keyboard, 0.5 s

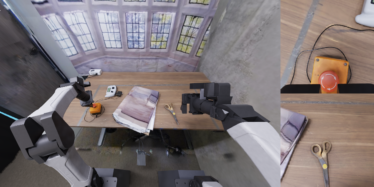R 267 424 266, 1 69 72, 100 -2 0, 74. L -373 529 363, -13 91 39, 94 0 33, 0. Camera 640, -1 73 68, 100 2 0

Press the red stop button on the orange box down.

L> f20 w1
